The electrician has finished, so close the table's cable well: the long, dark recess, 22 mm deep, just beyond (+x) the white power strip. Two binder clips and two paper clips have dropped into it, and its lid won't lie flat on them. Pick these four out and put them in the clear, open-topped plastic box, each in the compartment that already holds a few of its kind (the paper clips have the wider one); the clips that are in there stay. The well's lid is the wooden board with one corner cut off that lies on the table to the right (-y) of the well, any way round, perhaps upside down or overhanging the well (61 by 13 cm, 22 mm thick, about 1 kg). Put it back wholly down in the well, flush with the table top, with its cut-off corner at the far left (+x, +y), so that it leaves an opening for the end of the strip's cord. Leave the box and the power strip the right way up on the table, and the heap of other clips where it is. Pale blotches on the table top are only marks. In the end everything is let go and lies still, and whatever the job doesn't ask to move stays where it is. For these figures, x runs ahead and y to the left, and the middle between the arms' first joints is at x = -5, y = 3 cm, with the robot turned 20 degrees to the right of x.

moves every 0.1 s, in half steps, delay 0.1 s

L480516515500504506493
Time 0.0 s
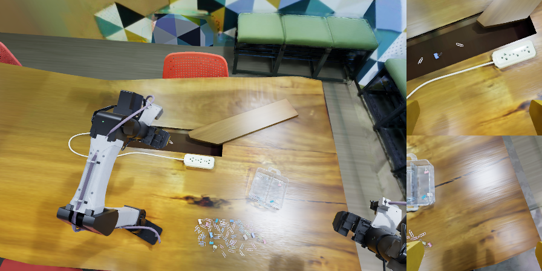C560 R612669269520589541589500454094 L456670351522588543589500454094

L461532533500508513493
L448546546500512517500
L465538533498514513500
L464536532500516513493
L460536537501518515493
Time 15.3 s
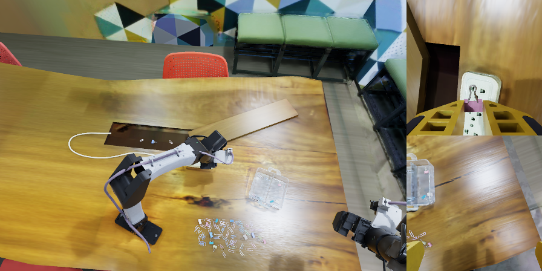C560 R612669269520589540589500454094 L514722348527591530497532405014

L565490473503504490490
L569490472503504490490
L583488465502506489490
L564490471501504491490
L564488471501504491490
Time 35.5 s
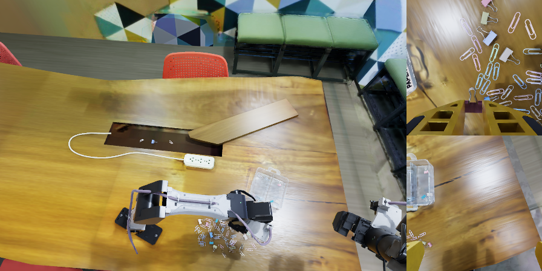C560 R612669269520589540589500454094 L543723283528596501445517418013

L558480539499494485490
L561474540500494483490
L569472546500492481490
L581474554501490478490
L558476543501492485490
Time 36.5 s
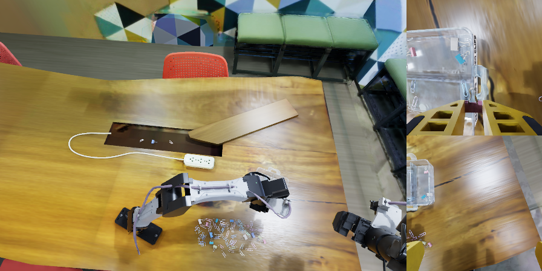C560 R612669269520589540589500454094 L566725301540591506459524412014

L565478552502490482490
L575480556502488482490
L567504557502486487490
L554520551502486493490
L542528540499488498490
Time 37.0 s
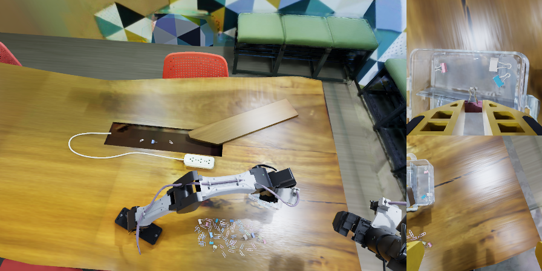C560 R612669269520589540589500454094 L578727311546588509465527410014

L527512529501490497490
L517506519501492497490
L512500515501494497490
L511502513501494497490
L508508512500494500490
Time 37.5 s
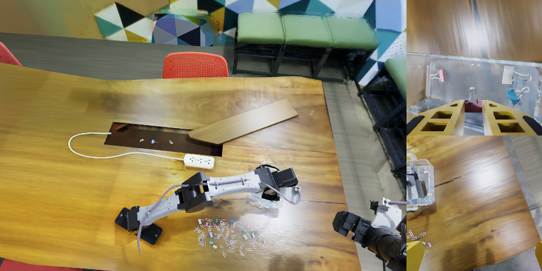C560 R612669269520589540589500454094 L581735313543590509467526409014

L508504512
L509500514500494500490
L509496514
L509496514501494497490
L507498513
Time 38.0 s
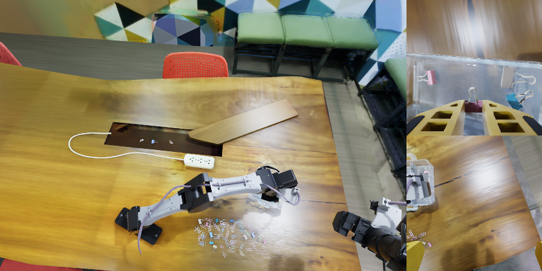C560 R612669269520589540589500454094 L581740313540591509466524409014

L509494514501494497490
L509490514501494497490
L508488512501494497490
L507486513502494495490
L507484513502494495490
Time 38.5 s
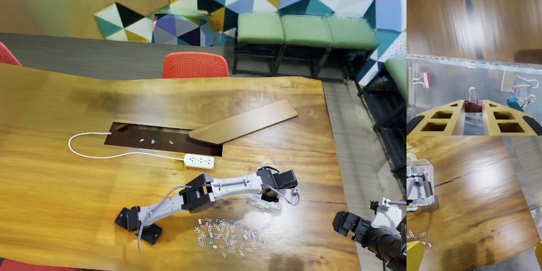C560 R612669269520589540589500454094 L581741313539592508466523409014

L505486513502494495490
L502486512501494497490
L502486512
L502486512
L502486512501494497490
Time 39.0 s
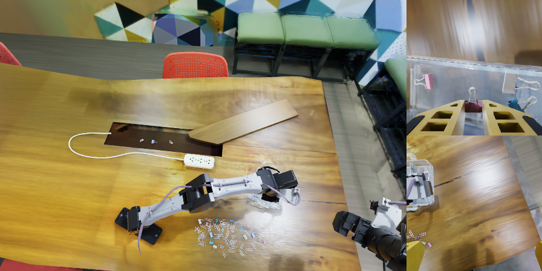C560 R612669269520589540589500454094 L581741314540591509466523409013

L504486511501496497490
L504486511501496497490
L504486511501494497490
L505484513502494495490
L505484513502496495490
L504486511501496497490
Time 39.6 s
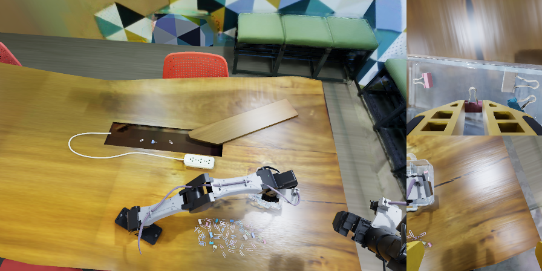C560 R612669269520589540589500454094 L581741314540591509466523409013

L502486512
L502486512501494497490
L507484513502496495490
L507484513502496495490
L507484513502496495490
L505484513502494495490
L505484513502494495490
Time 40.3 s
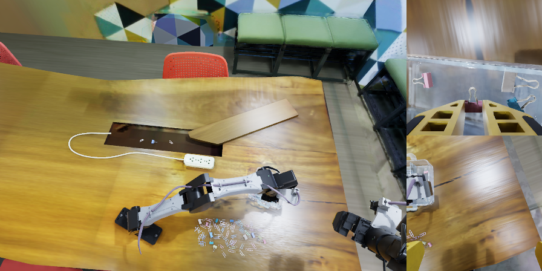C560 R612669269520589540589500454094 L581741314540591509466523409013

L501486510
L501488510
L499488509
L499488509
L499488509502496499514
L499486509502496499511
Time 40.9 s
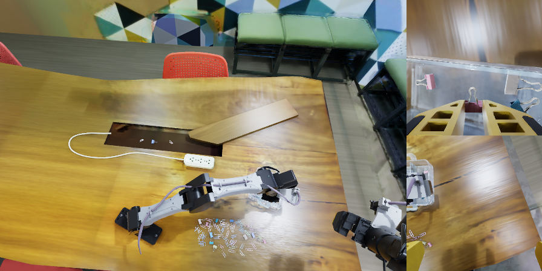C560 R612669269520589540589500454094 L582741314540591509466524409014

L501484508501496497508
L501484508
L501486508
L501486508
L501486508
L501486508
L501486508
L501486508
L501486508
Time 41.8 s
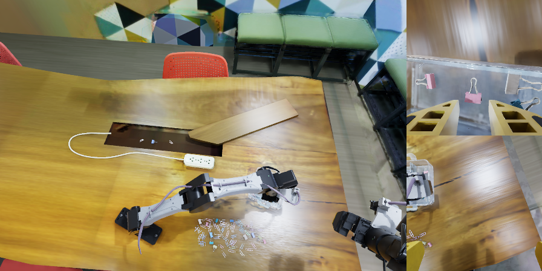C560 R612669269520589540589500454094 L582741314540591509467524409024

L502486506
L501486504
L503486501
L503486501
L503486501
L503486501
L503486501
L503486501
L503486501
L503486501
L503486501
L503486501
L503486501
L503486501
L503486501
L503486501
L503486501
L503486501
L503486501
L503488501
L503438501502500489500
L504392501503500480500
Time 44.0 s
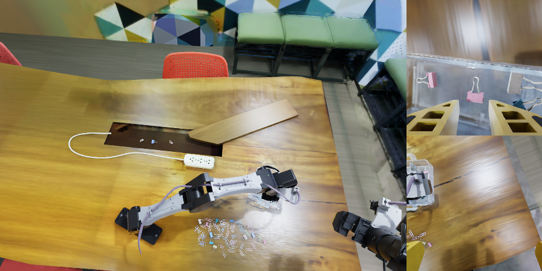C560 R612669269520589540589500454094 L581741315540591509468524408024

L485358512507496476500
L467350520508494474500
L441404531507490485500
L426462537506486498500
L416508538503484508500
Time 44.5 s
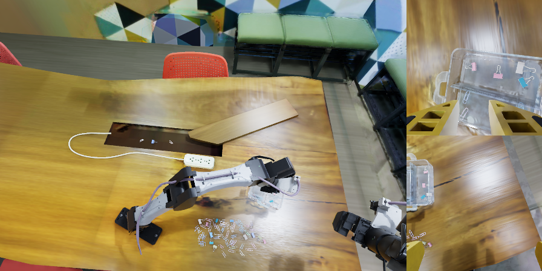C560 R612669269520589540589500454094 L576715319553583515476532409024

L438524524501490508500
L438516524501490508500
L435504527502488506500
L425500533501486504500
L444498528503490501500
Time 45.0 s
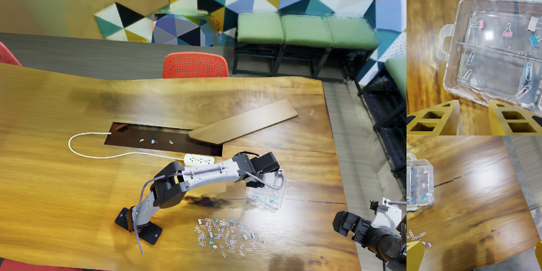C560 R612669269520589540589500454094 L562718326546586520482531407024

L442502527501490504500
L435508525502490506500
L423510527502488506500
L441506525501490504500
L440504527501490504500
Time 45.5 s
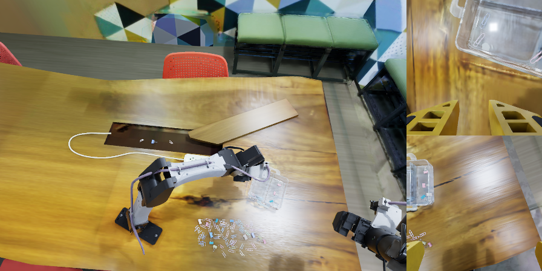C560 R612669269520589540589500454094 L548717333542587525490532406024

L433508526502490506500
L421512530501490508500
L443508524502492506500
L443508524502494506500
L432512524502494506500
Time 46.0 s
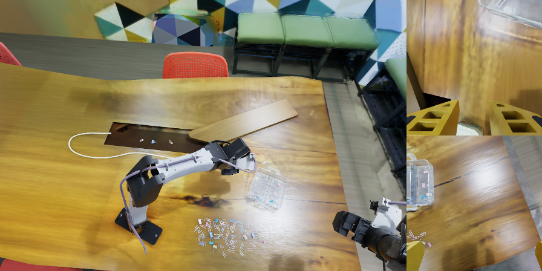C560 R612669269520589540589500454094 L535717340537588529498532405024

L422514525501492508500
L440510523502494506500
L442510522500496506500
L431516522499496509500
L420516526499494509500
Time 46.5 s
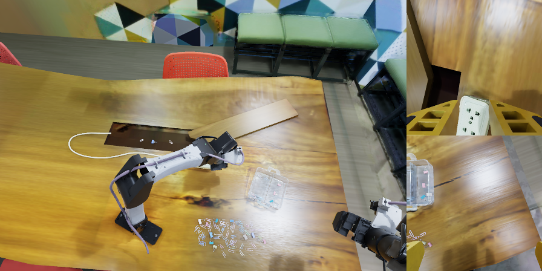C560 R612669269520589540589500454094 L522717347532589532506532405024

L438516517499496509500
L439516515499498509500
L430518518497496510500
L418520520495494510500
L438516515496498508500
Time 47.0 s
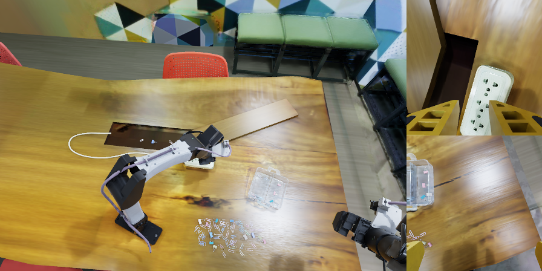C560 R612669269520589540589500454094 L508718354526590535513532406024

L441518512496498508500
L433520515494498508500
L423520516493496509500
L442518510494500508500
L446518508494500506500
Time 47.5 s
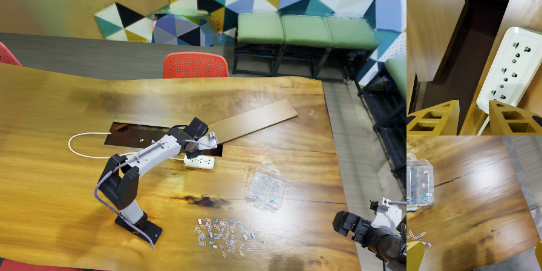C560 R612669269520589540589500454094 L493718362519591537521533408024

L438520511492500507500
L425520516492496507500
L444518509493500505500
L448518508493500505500
L440520510491500505500
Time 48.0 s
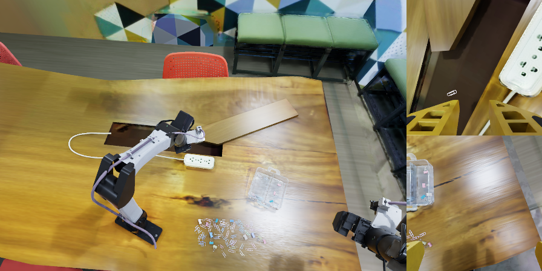C560 R612669269520589540589500454094 L480718368513592537527532409024

L431522516489498506500
L448520510491500503500
L454518514492502503500
L448518520492500503500
L437520526491498503500
